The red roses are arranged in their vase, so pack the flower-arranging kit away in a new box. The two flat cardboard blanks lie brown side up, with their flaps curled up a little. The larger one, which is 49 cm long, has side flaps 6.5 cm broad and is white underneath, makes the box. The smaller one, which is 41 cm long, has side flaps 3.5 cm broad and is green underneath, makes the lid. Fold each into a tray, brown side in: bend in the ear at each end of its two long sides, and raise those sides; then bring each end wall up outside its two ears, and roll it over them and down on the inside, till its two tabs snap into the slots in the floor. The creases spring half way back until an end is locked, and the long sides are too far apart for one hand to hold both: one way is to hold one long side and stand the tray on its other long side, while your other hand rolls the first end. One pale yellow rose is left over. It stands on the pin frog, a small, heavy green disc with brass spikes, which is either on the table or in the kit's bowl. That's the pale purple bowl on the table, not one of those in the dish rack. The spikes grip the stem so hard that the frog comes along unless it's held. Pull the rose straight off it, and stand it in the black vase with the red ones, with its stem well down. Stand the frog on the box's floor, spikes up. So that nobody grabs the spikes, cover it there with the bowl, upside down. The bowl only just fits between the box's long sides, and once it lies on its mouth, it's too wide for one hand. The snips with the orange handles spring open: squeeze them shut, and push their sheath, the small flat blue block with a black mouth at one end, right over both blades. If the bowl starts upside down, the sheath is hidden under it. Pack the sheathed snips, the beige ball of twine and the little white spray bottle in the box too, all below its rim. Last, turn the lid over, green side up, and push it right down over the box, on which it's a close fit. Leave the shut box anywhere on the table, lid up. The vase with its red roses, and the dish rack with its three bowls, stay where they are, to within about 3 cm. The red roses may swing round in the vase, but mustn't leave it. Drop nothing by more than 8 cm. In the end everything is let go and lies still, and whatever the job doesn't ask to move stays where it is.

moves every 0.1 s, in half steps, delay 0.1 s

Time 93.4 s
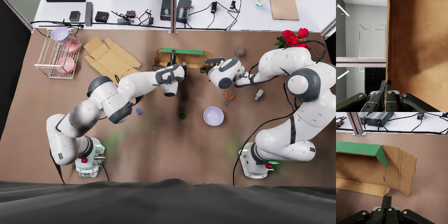C571 R564779431490567573599502511001e634654335 L507767455509513599502599486004e435684329

R527480485510502499498 L501512507498496508497
R526482487510502499498 L501512507499496506497
R525484489508502498498 L501512507499496506497
R524482490508502498498 L501512507
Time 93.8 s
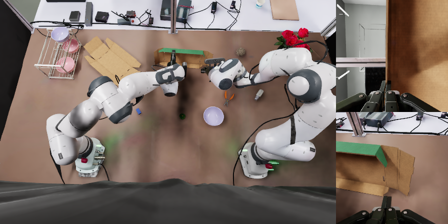C571 R565778430491567574599501511001e634653334 L507767455508513599500599487004e435685329

R521484491507502499498 L501512507
R516486493505502498498 L501512507
R507490495 L502512505
R501496498 L502512505
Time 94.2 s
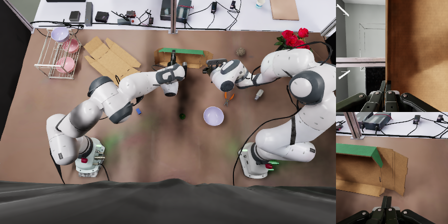C571 R568776429492565576599500510001e634651331 L507767456508513599500599487004e435685329

R496500503 L500512504
R495504504 L500510504
R495506504 L500510504
R495506504 L500510504
R495506504 L500510504
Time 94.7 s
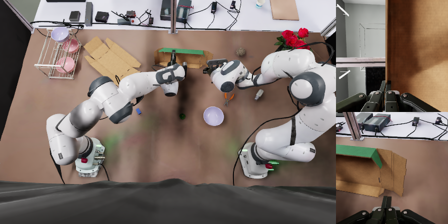C571 R568775428493564576599499510001e634651330 L507767456507513599500599487004e435685329

R495506504 L500510504
R495506504 L500510504
R495506504 L501510503
R495506504 L501510503
R494482519493500501498 L501510503492500502497
R491456536486500501498 L501510503486500504497
